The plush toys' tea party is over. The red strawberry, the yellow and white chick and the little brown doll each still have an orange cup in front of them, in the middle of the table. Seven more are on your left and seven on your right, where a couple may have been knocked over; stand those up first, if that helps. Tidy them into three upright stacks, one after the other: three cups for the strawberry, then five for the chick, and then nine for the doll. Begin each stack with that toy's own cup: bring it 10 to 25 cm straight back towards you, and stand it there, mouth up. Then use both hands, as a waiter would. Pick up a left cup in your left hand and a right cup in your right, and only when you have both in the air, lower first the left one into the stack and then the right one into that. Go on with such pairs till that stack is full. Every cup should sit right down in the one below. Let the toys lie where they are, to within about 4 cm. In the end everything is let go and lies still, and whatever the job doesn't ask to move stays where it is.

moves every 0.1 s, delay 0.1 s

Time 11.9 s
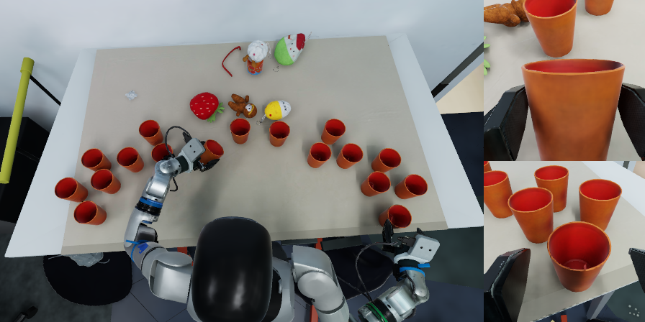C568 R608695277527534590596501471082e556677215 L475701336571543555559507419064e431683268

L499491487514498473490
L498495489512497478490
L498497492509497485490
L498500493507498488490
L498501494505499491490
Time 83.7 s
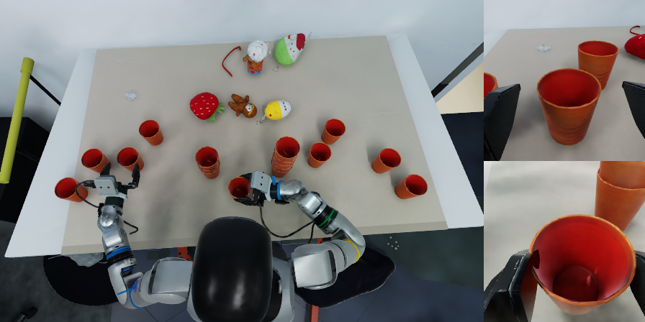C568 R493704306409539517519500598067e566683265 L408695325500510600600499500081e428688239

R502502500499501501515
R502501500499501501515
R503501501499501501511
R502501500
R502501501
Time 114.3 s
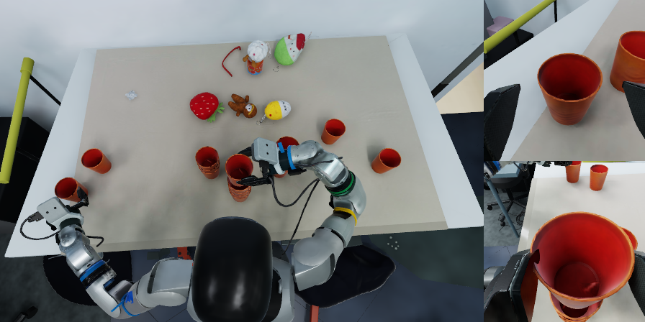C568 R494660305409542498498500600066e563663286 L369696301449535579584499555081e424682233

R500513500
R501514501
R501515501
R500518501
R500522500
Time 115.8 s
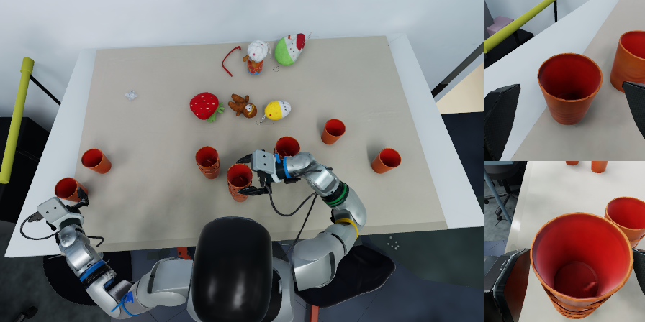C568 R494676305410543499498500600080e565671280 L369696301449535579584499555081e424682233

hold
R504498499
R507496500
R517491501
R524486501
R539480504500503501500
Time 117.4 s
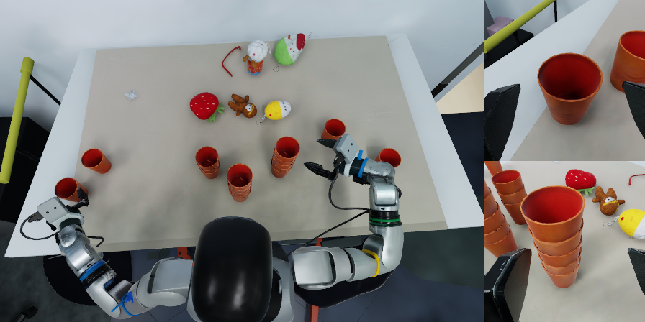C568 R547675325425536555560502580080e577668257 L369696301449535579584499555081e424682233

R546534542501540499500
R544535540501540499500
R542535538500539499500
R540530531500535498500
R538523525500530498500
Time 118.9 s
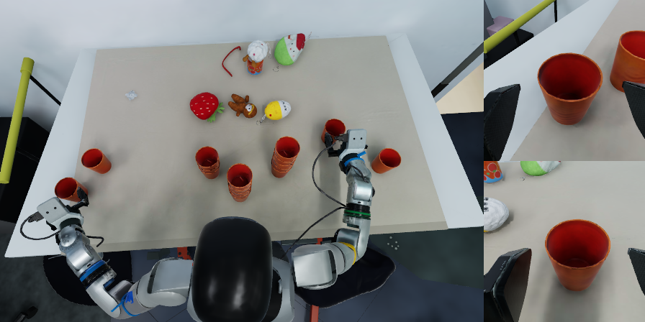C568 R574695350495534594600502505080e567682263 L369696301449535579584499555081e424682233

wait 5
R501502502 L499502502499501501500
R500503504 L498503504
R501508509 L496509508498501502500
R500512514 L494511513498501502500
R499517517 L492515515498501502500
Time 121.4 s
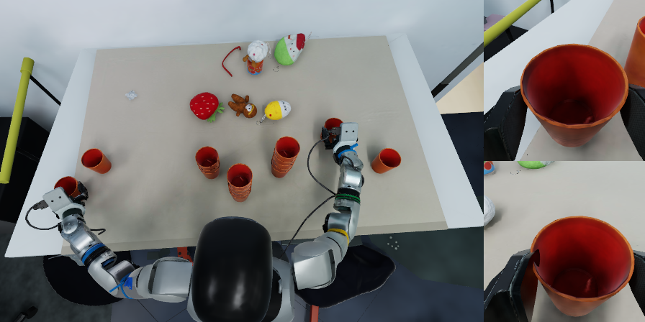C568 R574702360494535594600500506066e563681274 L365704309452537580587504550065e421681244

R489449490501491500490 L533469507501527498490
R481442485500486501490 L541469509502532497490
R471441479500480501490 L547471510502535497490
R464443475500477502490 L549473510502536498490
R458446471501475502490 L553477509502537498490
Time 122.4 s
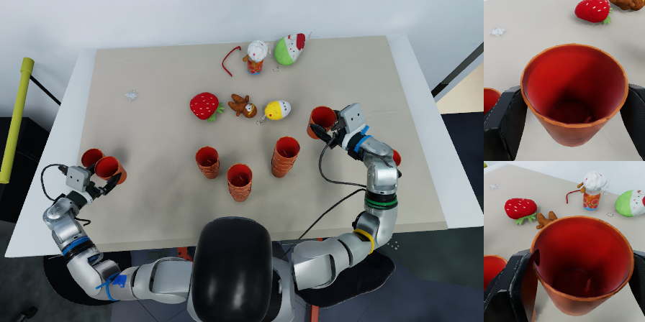C568 R547658340443534575579499561066e575663270 L407685318545538581588500452065e416670246

R446473464499473501490 L572487508499533498490
R446478464498473501490 L571485506499532498490
R453486469498477501490 L570481502498530498490
R459490473498480501490 L569477499498528498490
R473495482498486501490 L567473492497524498490
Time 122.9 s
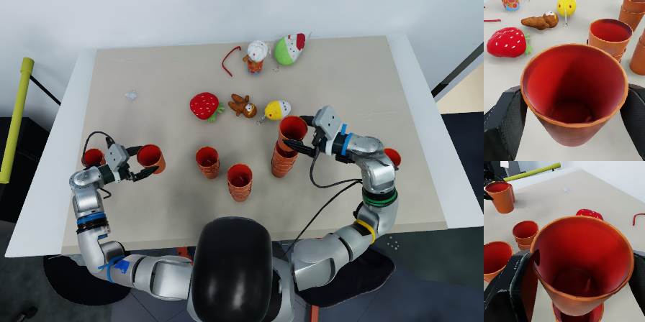C568 R524647325419534547549499587066e574656275 L438677322578538549553500415065e417668257

R482496488498491501490 L565470487497522498490
R493498495499496501490 L562467481498519498490e501483513
R497498499 L560465478498516497490e502483514
R501498501 L560467473498515497490
R502497502 L561468471498514497490
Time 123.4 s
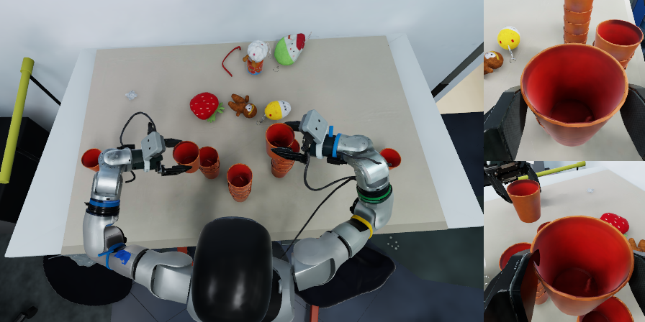C568 R518647320414536536539500592066e572656278 L466663316590538522525499403065e419662266

R502497502 L560476471498514498490
R502497502 L559483473497514498490
R502497501 L552493480496513499490
R501498501e503496495 L547500485497513499490
Re503496495 L533503492497509499490
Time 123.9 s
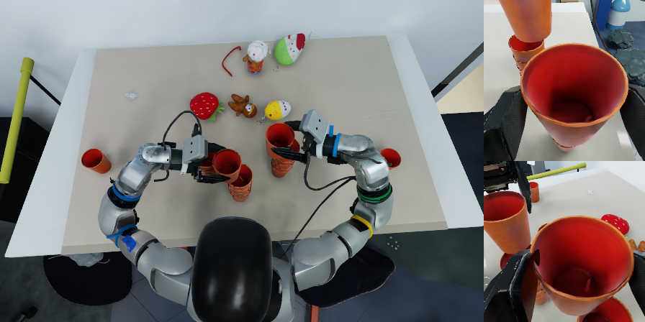C568 R518646321414535536539500592066e572656278 L492655306593537502503498400065e425660277

L523502496499506499490
L510499501
L505497502
L502495503
L502494503
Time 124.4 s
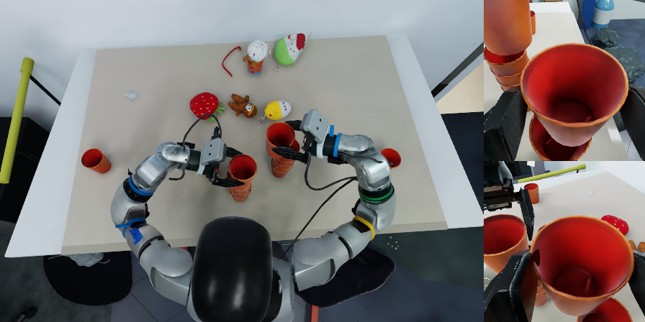C568 R518646321413534536539500592066e573655277 L499657304592538493495495400065e430661282

L502494503
L502494502
L501495502
L501497501
L500498501
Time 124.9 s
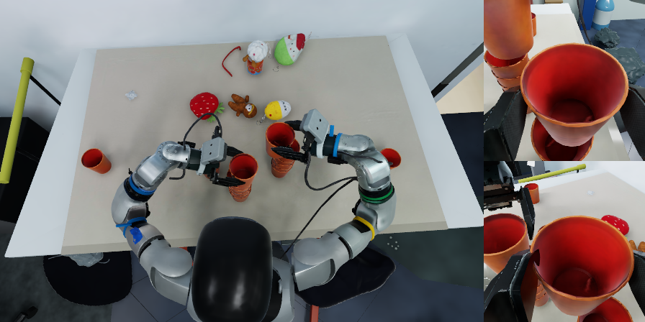C568 R518646321413534536539500592066e573655277 L499656304593537494495496400065e430661282

hold
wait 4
L499497501
L497495502502500499490
L495494503504500499490
L493494504505499499490
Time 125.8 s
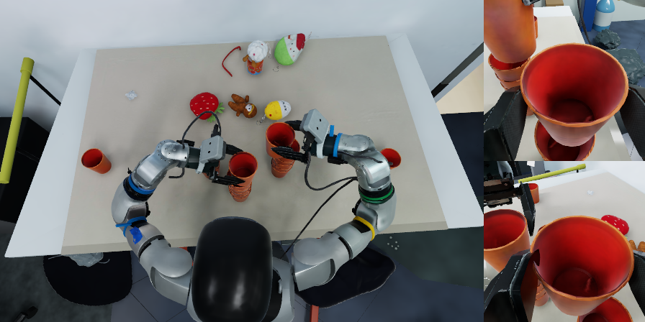C568 R518646321413534536539500592066e573655277 L499655305593536494495498400065e430661282

L495501503503499499490
L497509501
L499513500
L500514500
L500517500
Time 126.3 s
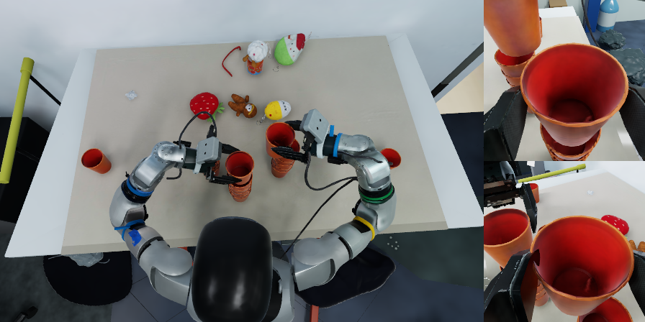C568 R518646321413534536539500592066e573655277 L497657306594535496496501400065e428663280

L500522499
L500524498
L501524498
L501518499
L501513499
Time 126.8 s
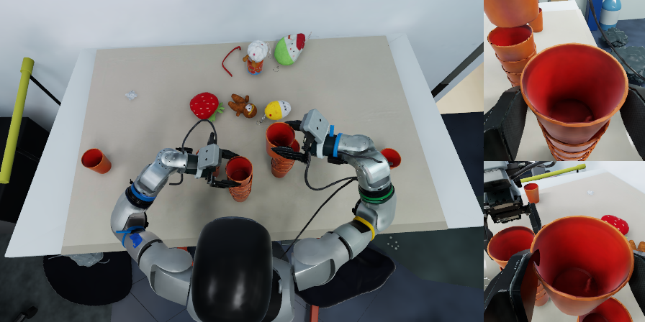C568 R518646321413534536539500592066e573655277 L497666306594534497497501400065e428668277

R496499498500498500490 L501507499501501501517
R493498495500496500490 L501505498500501501517
R481495489501491500490 L497502498499500501512
R471495483501486500490 L494499499
R460496476501481499490 L485494499
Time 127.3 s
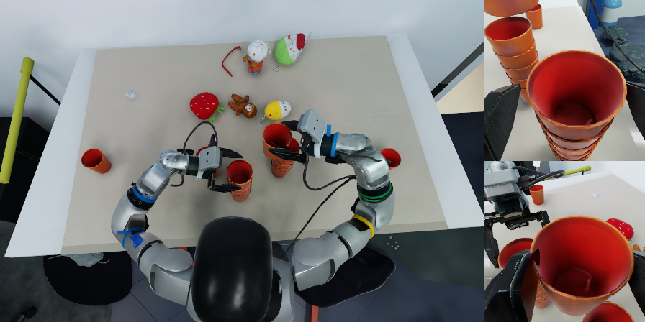C568 R514644319411533531533499594066e571654279 L497668306594535498496502400081e427669276

R454498471501478499490 L479489500
R457502472501479499490 L467483501499498498500
R463506475500481499490 L459480503499497496500
R475506483500487499490 L451482505500493494500
R482504488501491499490 L448484507500490493500
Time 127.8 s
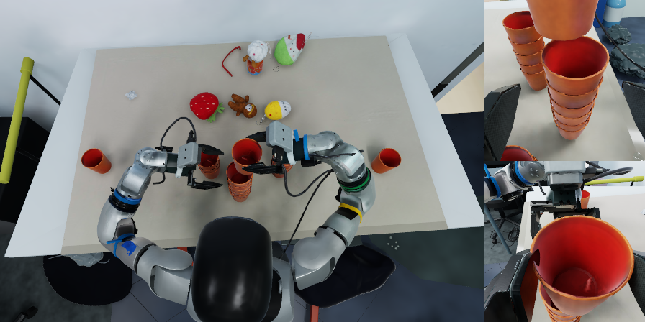C568 R498644308406533506506498600066e564654287 L485664307593535500500501400081e422665271

R491502494501496499490 L445492510501484491500
R495500497 L445497514503479489500
R498499498 L446507516505472489500
R498499498 L446511519507468491500
R498499498 L446515519506465495500
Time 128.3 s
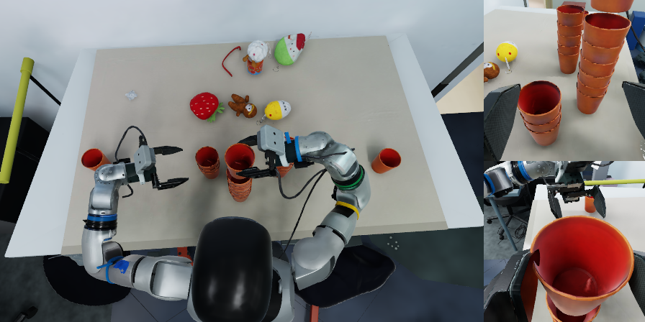C568 R494645306406534500499498600066e562655289 L459667312592522531533497406081e417668255

R498499499 L445517520505463499500
L444518517501463503500
L444517515498464505500
L443517513496465505500
L442519511495464504500
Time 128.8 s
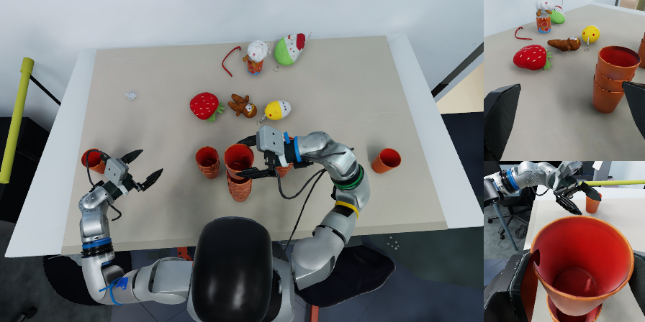C568 R494645305406534499498497600066e562655289 L434676320561521577579499438081e418675242

L442522509494464504500
L442524508494463503500
L443525506494464502500
L443525504494463501500
L444525503494464501500
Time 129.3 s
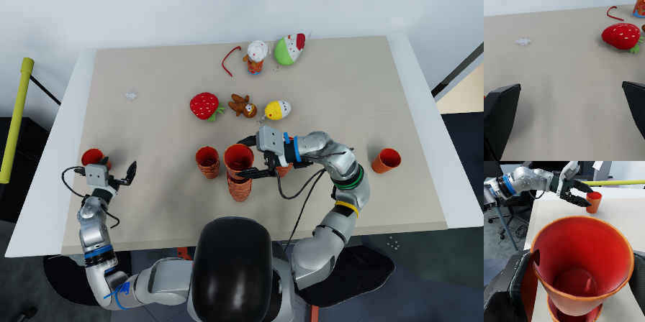C568 R494645305406534499498497600066e562654289 L408686324510528595600498491081e420679240

L445525502494464500500
L452523501494469500500
L459520500494474500500
L472515499495482501500
L482511499496488501500
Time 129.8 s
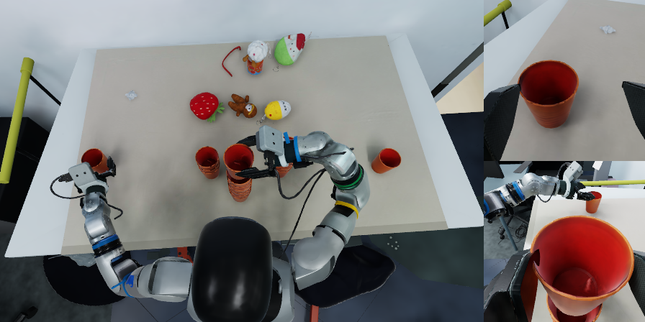C568 R494645305406534499498497600066e562654289 L388693326467533589593497536081e423683246

L492507498497495502500
L498504499497499502500
L501502499
L502501499
hold
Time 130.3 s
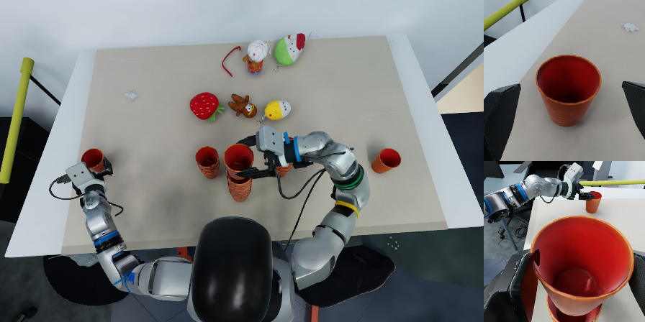C568 R494645305406534499498497600066e562654289 L383696326458535584589497546081e424683248

hold
hold
hold
hold
hold
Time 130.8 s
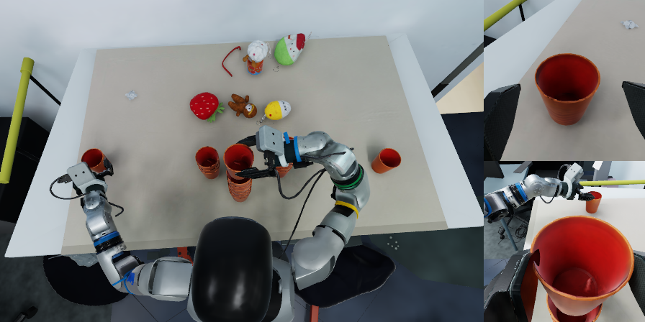C568 R494645305406534499498497600066e562655289 L384696325458536584589499545081e423683248

hold
R500503499
R500506499
R501510499
R501511500
R501512500
R500512500
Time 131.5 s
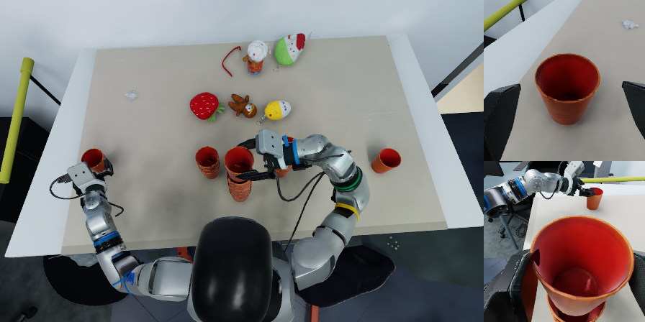C568 R494649305406535499498498600066e563657288 L384696325458536584589500545081e423683248

R500516500
R500520500
R500523500
R500522500
R500516499
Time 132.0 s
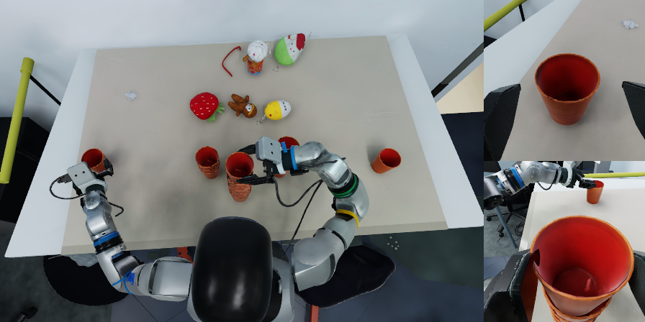C568 R494657305406534500499498600066e564663285 L384696325458536584589500545081e423683248

R500511499
R499505499501499500516
R500503499500499500516
R500501499500499500511
hold
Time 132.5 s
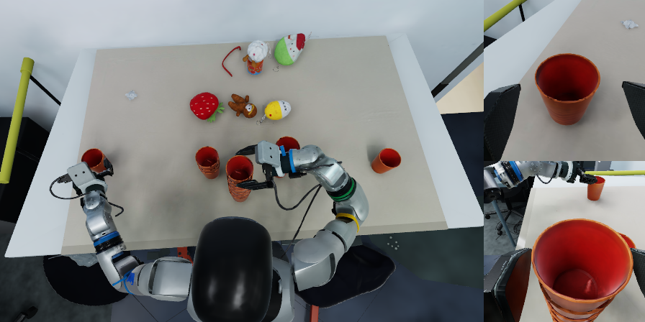C568 R494661305406534499498497600080e565666283 L384696325458536584589500545081e423683248

hold
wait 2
R504499500
R508497500
R518490501
R527485501500501501500
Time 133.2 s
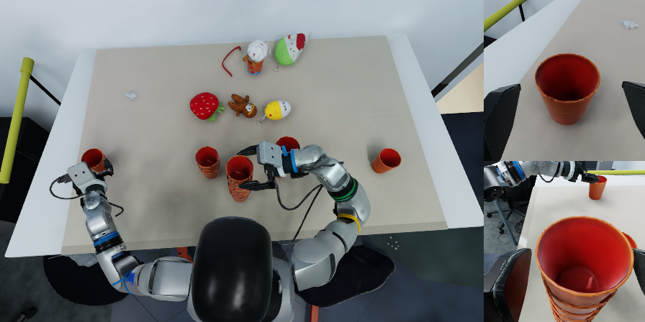C568 R496661305406535498497497600080e567665281 L384696325458536584589500545081e423683248

R541480503500504502500
R551478503500506503500
R557481505501510504500
R558485507502512505500
R557495510503517506500
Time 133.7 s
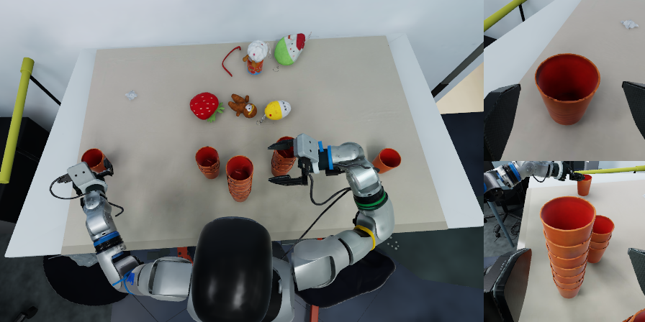C568 R516655307406533507507500600080e575661270 L384696325458536584589500545081e423683248

R557501513505522506500
R559513515505529505500
R561519517507534503500
R563523518505538501500
R564523518504539498500
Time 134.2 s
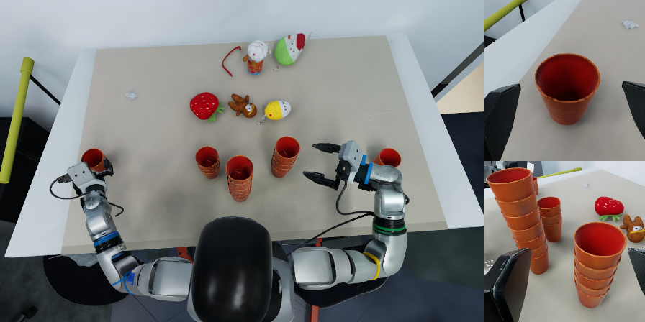C568 R539662312412525539541503591080e578666254 L384696325458536584589500545081e423683248

R566524515501538496500
R567525512499538495500
R568527510498539496500
R568529508497539497500
R567532505496539498500
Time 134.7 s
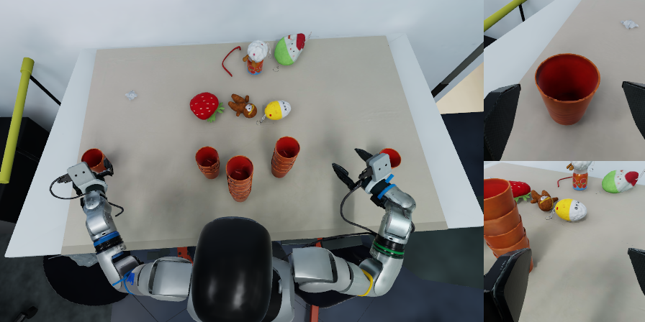C568 R570676320455528585588501547080e574676243 L384696325458536584589500545081e423683248

R567533502496539499500
R566533500497539499500
R566531500497538499500
R559525500497533499500
R551520499497529499500
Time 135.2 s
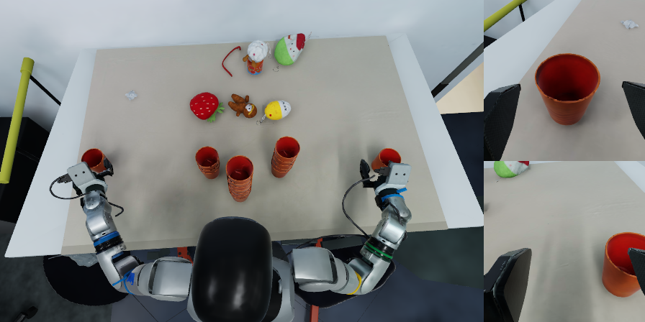C568 R599690323509532594599503489080e569683244 L384696325458536584589500545081e423683248

R535514499498520499500
R523509499498513499500
R511504499499506498500
R504501499
hold
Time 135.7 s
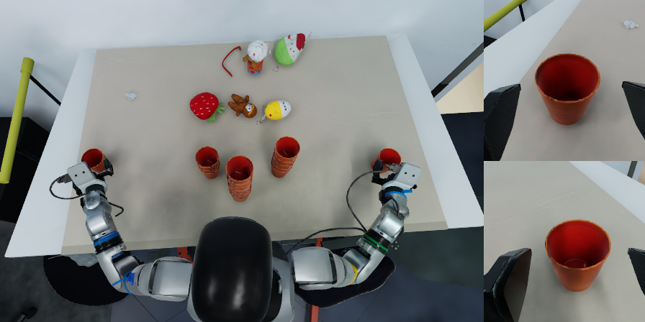C568 R611695323532534588594503465080e568685249 L384696325458536584589500545081e423683248

R499498500
R498499500
R498499500
R499498500
hold
